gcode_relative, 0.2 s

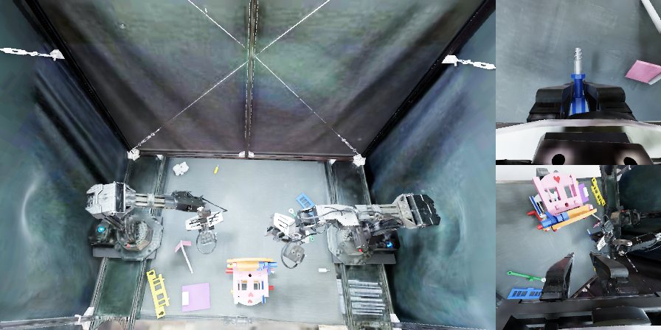R -49 -88 301, -13 57 -81, 27 80 53, 31. L 23 161 55, -25 -6 -97, -29 96 2, 11. Camera -262 9 1215, 47 -1 -88, 2 -100 2

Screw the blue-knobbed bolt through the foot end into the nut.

T1 G91 G1 X-0.3 Y0.3 Z0.6 A0.0 B0.0 C0.0 S30.6
T2 G91 G1 X0.4 Y-0.3 Z-0.2 A0.0 B0.0 C0.0 S0.0
